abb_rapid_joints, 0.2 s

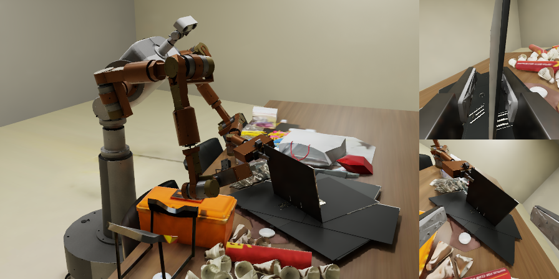R joints 63 50 -108 -81 82 -90 -11, 729 -445 314, 29 94 -17, 85 -17 50, 84. L joints 7 76 -18 -86 56 42 -80, 760 -60 222, 76 -65 1, -63 -73 -27, 20. Base. Camera 1026 -1718 902, -28 90 -34, 95 30 0
T_ROB_R: MoveAbsJ [62.6,49.8,-107.6,-80.6,81.7,-90.2,-10.5], vmax, fine, tool0;
T_ROB_R: g_MoveTo 83.8;
T_ROB_L: MoveAbsJ [7.0,76.2,-17.7,-85.8,56.1,42.4,-79.7], vmax, fine, tool0;
T_ROB_L: g_MoveTo 20.0;
Set_base [0.0,0.0,0.0];

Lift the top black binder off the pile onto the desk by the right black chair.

T_ROB_L: MoveAbsJ [7.1,76.4,-17.7,-84.6,57.3,41.9,-81.1], vmax, fine, tool0;
T_ROB_L: g_MoveTo 19.8;
Set_base [-0.1,0.1,0.0];
